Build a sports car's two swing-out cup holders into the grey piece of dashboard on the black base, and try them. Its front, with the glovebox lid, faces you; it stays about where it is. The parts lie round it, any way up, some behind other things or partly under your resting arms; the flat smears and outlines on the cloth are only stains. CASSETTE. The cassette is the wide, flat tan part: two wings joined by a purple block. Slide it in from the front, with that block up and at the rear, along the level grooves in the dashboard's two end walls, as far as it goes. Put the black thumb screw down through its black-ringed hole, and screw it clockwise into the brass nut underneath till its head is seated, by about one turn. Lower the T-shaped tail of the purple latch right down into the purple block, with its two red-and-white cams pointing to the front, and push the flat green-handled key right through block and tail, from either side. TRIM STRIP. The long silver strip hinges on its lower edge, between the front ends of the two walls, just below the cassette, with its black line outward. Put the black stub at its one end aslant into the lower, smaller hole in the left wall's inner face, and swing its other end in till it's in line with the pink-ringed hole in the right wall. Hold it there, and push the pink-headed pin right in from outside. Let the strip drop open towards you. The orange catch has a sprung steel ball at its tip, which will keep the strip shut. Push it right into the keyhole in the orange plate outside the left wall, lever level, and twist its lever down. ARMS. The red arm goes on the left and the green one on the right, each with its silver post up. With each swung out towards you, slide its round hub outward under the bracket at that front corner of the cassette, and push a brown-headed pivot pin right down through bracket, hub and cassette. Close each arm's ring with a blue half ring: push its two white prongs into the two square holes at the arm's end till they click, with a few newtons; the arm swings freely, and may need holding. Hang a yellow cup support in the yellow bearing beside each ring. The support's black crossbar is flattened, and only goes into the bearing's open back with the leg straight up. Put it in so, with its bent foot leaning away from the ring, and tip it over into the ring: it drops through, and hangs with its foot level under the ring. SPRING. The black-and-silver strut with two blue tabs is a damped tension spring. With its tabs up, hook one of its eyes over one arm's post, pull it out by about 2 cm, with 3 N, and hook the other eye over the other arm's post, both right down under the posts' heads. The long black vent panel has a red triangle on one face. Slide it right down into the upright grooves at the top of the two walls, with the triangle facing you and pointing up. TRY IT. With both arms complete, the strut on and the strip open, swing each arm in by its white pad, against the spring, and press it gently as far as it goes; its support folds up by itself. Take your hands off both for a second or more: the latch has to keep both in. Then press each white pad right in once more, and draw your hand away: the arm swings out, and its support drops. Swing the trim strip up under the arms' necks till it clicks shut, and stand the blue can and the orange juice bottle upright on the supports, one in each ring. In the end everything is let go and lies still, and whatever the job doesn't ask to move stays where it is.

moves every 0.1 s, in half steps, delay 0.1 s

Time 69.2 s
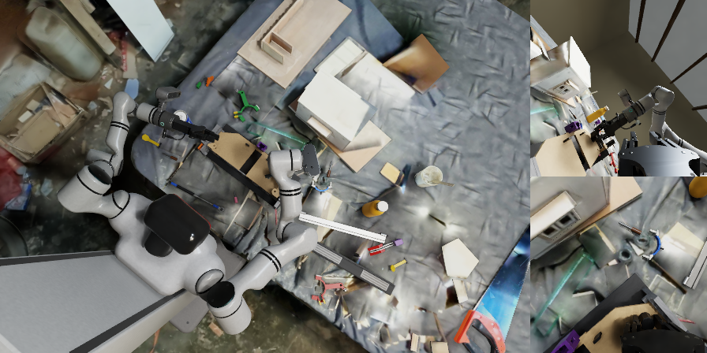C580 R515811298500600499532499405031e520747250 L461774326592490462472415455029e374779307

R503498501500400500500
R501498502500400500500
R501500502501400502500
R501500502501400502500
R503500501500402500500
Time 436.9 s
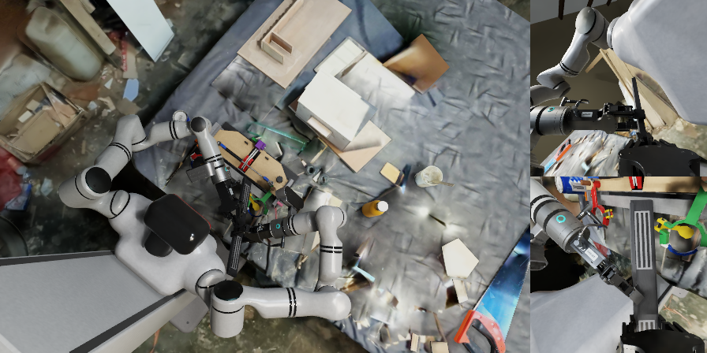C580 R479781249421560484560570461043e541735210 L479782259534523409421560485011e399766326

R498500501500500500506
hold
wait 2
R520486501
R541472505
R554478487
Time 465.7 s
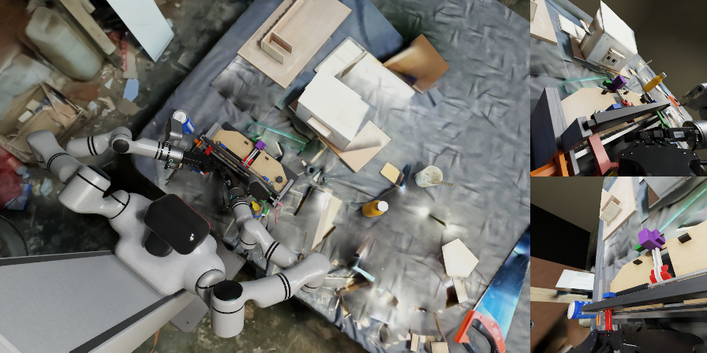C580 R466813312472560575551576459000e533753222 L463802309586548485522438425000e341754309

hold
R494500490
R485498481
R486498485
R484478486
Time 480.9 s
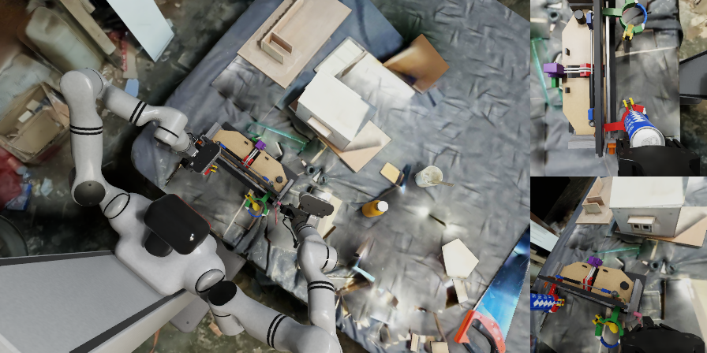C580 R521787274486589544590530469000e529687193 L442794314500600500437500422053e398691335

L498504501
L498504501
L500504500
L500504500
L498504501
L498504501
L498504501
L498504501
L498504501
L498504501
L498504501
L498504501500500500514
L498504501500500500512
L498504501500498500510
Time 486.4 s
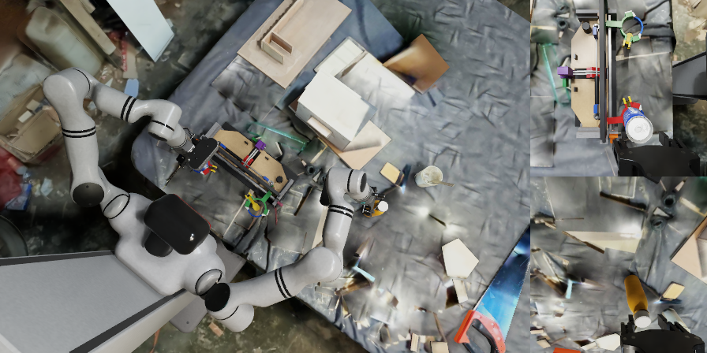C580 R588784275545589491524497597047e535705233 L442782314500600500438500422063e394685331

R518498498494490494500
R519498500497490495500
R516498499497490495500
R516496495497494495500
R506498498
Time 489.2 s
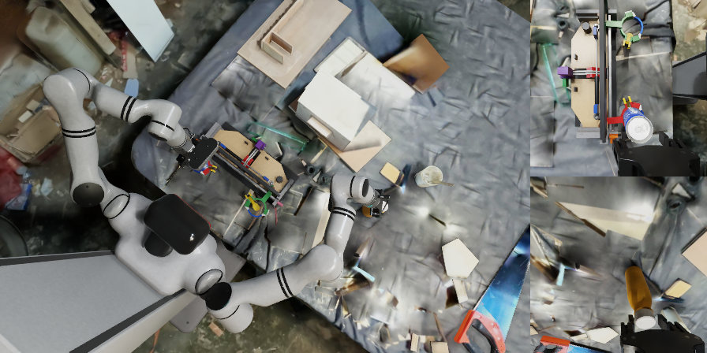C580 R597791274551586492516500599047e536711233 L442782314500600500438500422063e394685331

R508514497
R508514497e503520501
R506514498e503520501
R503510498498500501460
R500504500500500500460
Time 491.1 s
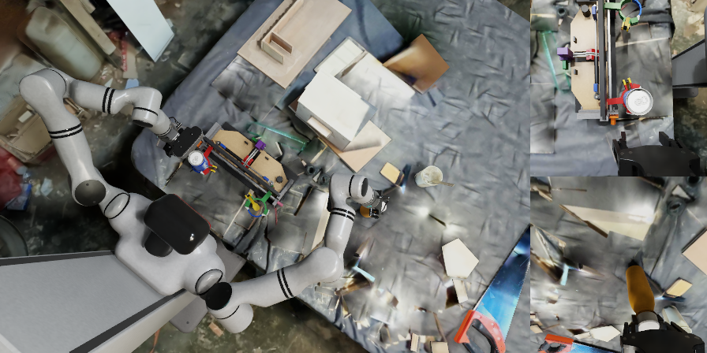C580 R594788273550586491518501598036e536710232 L430782324501600500436500423063e380684330

R468470494 L461500528
R465472497500504500490 L462500526
R449466490502508499490 L452502536
R438460492502506499490 L442502547
R461470494 L460500530
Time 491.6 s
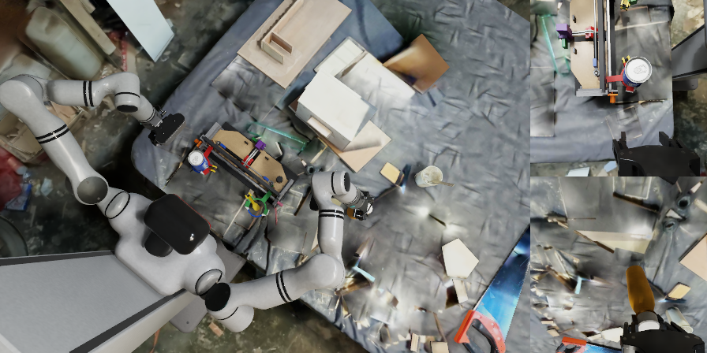C580 R579780270549586487524501597036e535702230 L417782334500600500436500423063e368683326

R462470493500504500490 L483500511
R449466490500508500490
R438462492501508502490
R459472495
R460472497502506499490
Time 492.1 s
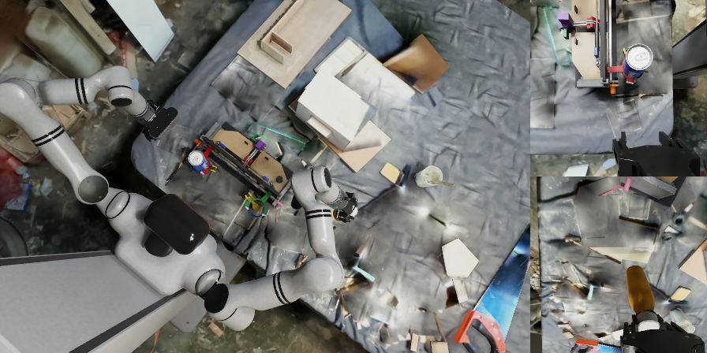C580 R567774268548586485529501596036e533697230 L415782336500600500437500422063e365683325

R446468494502508499490e492492510
R434466497500506500490e490490514
R459478495
R456480502500504500490
R443474503500510500490
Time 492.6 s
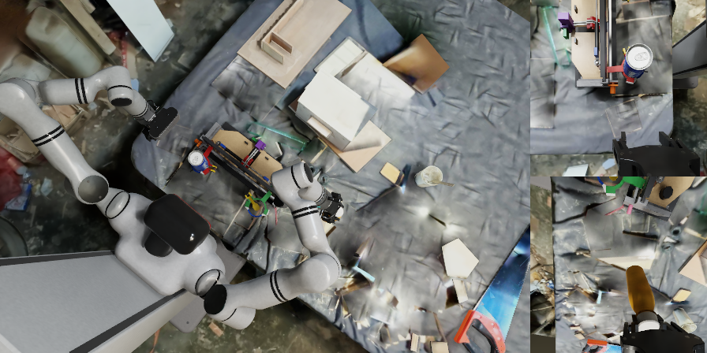C580 R556768267547586482535500594036e531695232 L414782336500600500437500422063e365683325

R429472508498508501490
R456480505
R454482506500504500490
R441478507502510499490e465474527
R429478515501508502490e457468532
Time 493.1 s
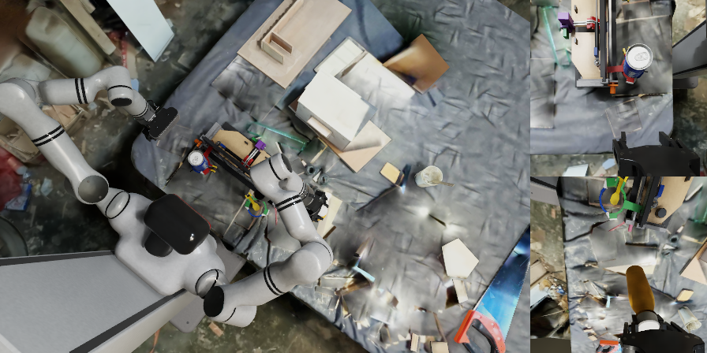C580 R542763268546586478543500590036e526692238 L414782336500600500437500422063e365683325

R454482510
R453482509500506500490
R442478509499510498490
R429478515498508501490
R452484510e457474518
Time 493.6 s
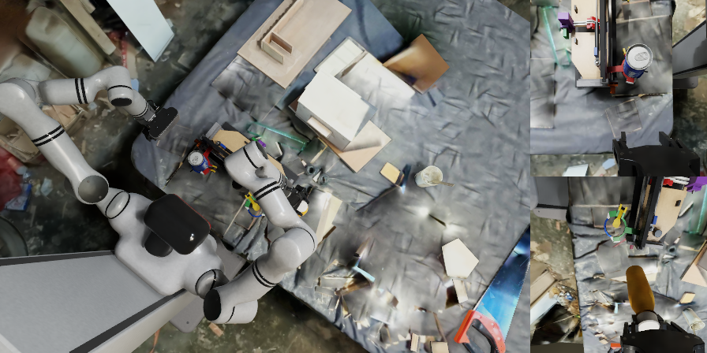C580 R527758271544586475550500587036e516687246 L414782336500600500437500422063e365683325

R452486507500506500490e454472513
R438480511502512499490
R428480513500510500490
R456486505
R456506502498504501490
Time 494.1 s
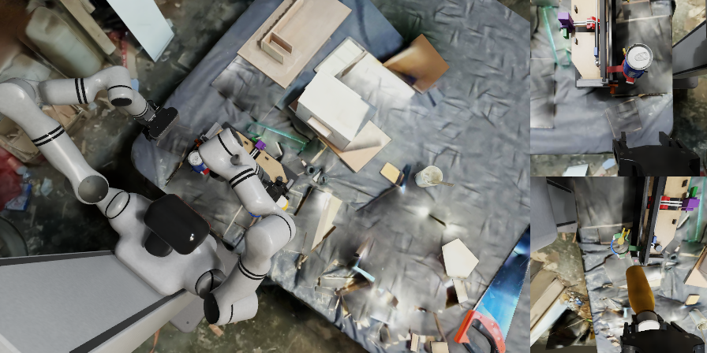C580 R512754273542586471556500583036e505684252 L414782336500600500437500422063e365683325

R443520503500508500490e460498519
R440522503498506501490e458498520
R456524502
R471528499500504500490
R479528497
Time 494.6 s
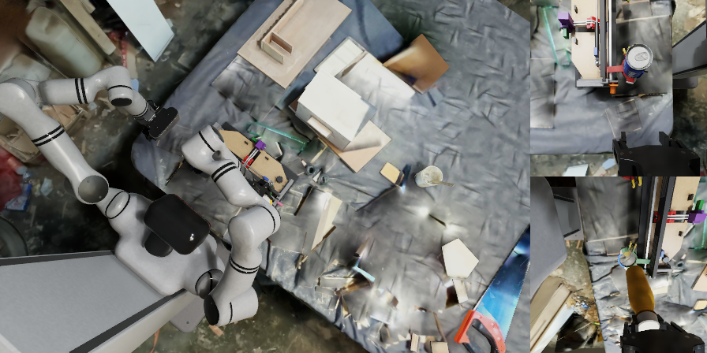C580 R501760274540586469561500579036e497685256 L414782336500600500437500422063e365683325

R483522496
R485516495
R488514496498502501490
R489512498
R490510499
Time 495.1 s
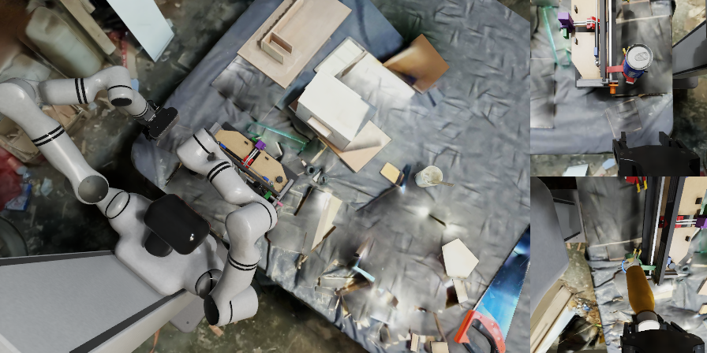C580 R497765273540586468562500579036e496686258 L414782336500600500437500422063e365683325

R490510499
R492510498
R493508497500502500490
R496502498
hold
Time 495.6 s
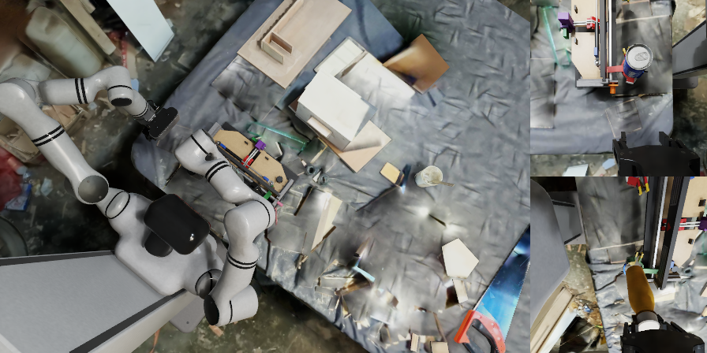C580 R495767273539586468563500578036e495688259 L414782336500600500437500422063e365683325

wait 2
R502510499
R501520502499500498490
R501520502
R500516500
R503516501
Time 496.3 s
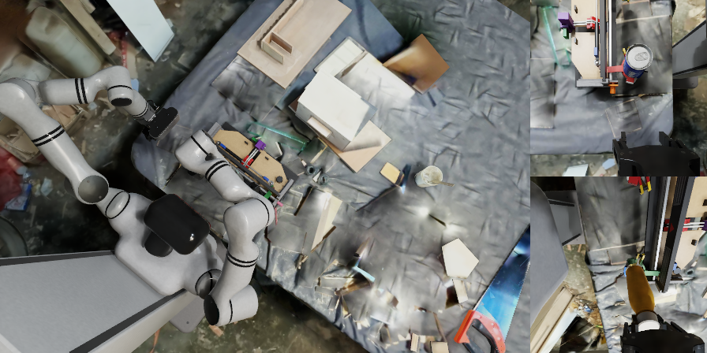C580 R495770273540586468563500578036e495689261 L414782336500600500437500422063e365683325

R503514501
R503512501
R502514499e505518508
R502512499e505518508
R502506499
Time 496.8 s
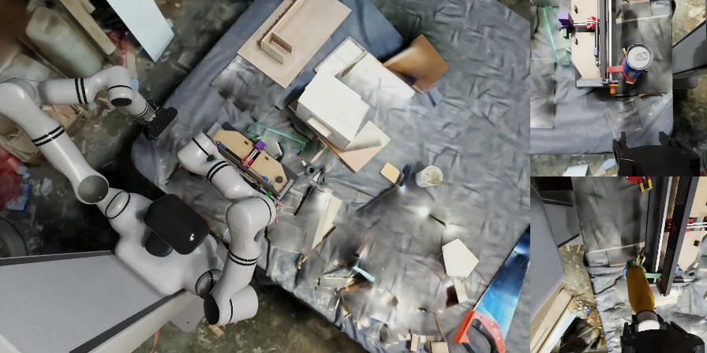C580 R495774273540586468563500578036e496691262 L414782336500600500437500422063e365683325

hold
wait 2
R500510500
R500522500
R500526500
R500522500
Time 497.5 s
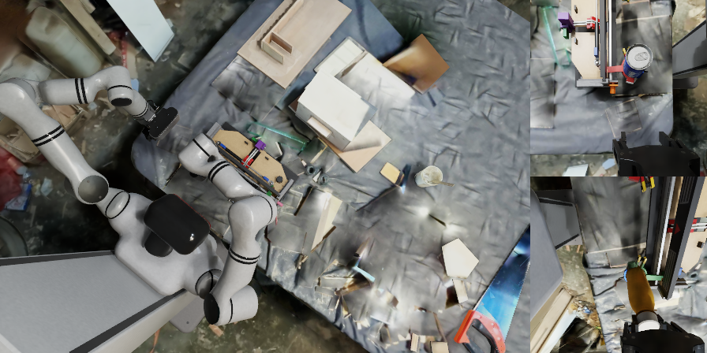C580 R495777273540586468563500578036e496693262 L414782336500600500438500422063e365683325

R500518500
R500510500
R500508500e503516508
R500512500e503518508
R502516499
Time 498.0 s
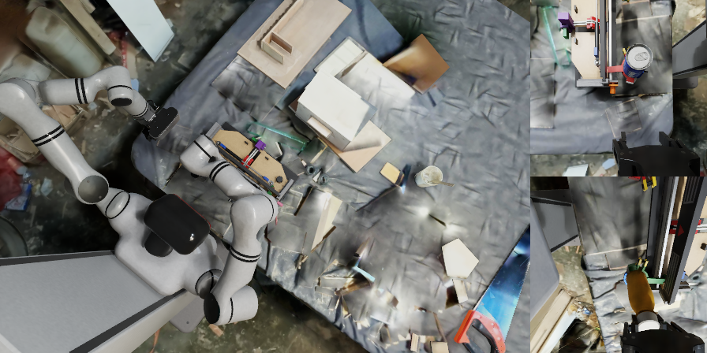C580 R495780273540586468563500578036e497696264 L414782336500600500438500422063e365683325

R500514500
R500508500
hold
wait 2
R500500500499500498514
R500500500499500498512
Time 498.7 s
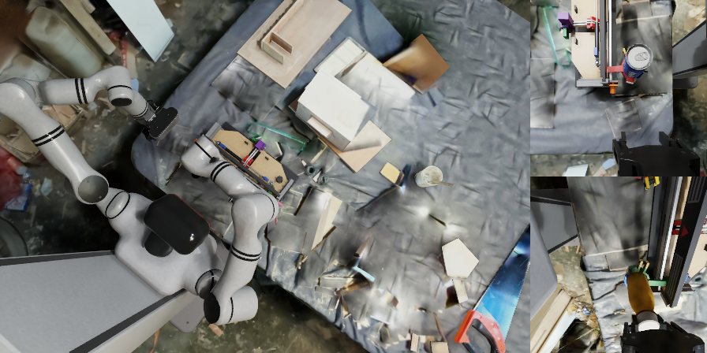C580 R495782273540586467563500578036e497697264 L414782336500600500438500422063e365683325

R500500500500500500510
hold
hold
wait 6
R491480508
R479458516
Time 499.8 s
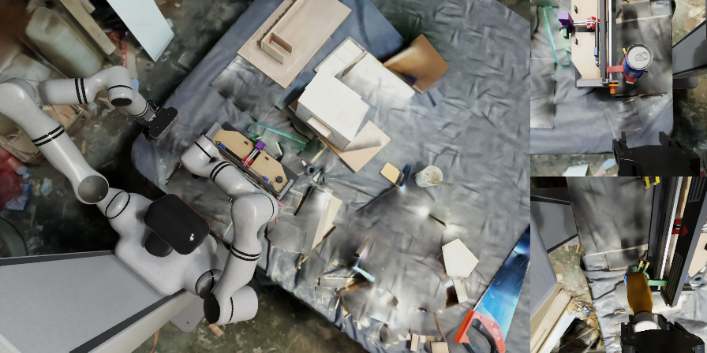C580 R495782273540585467563500578047e496697264 L414782336500600500438500422063e365683325

R476446518
R476442515
R487422509
R494406502
R499440498
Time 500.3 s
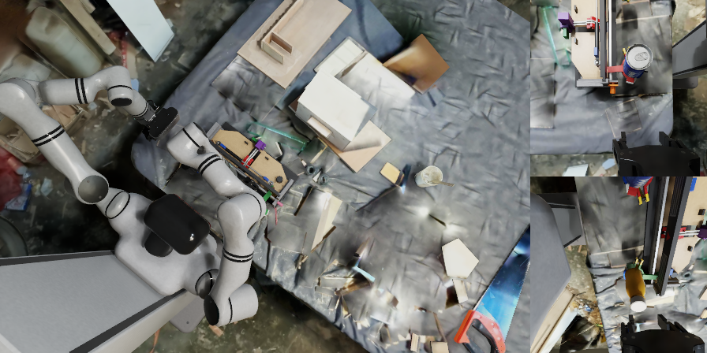C580 R491765277540585467563500578047e490692264 L414782336500600500438500422063e365683325

R497482499
R497498499498500501513
R500500500498500501513
R499500498500500500508
Re493494497
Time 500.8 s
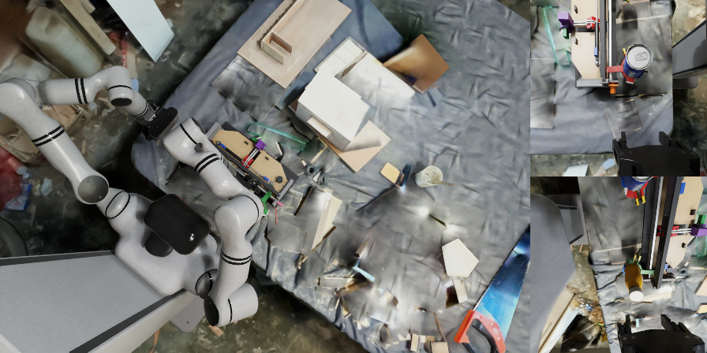C580 R491760277540586467563500578059e489689262 L414782336500600500438500422063e365683325

hold
hold
hold
hold
hold
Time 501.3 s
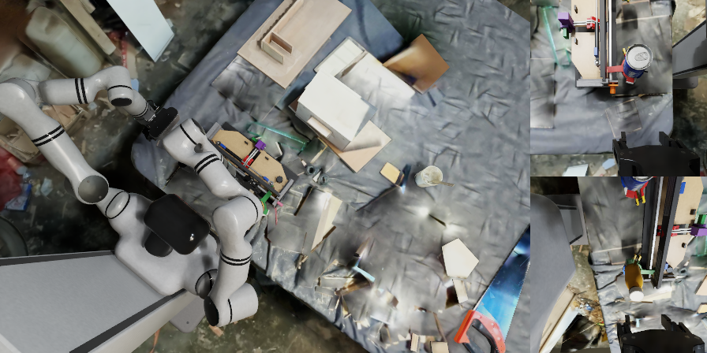C580 R490760277540586467563500578059e488689262 L414782336500600500438500422063e365683325

hold
hold
hold
hold
hold
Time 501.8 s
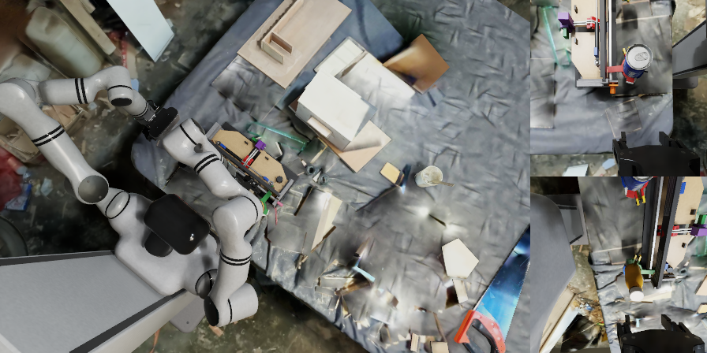C580 R490760277540586467563500578059e488689262 L414782336500600500438500422063e365683325

hold
hold
hold
hold
hold
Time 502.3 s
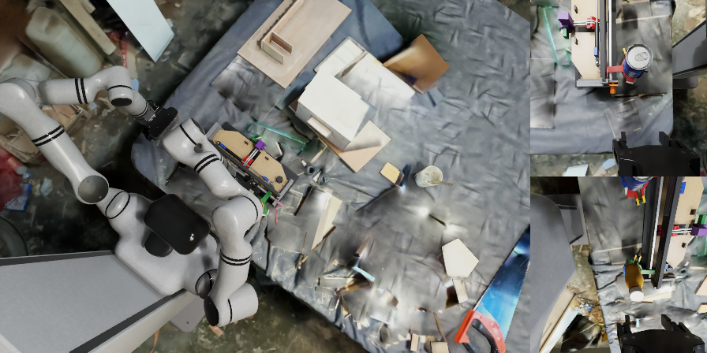C580 R490760277540586467563500578059e488689262 L414782336500600500438500422063e365683325

done
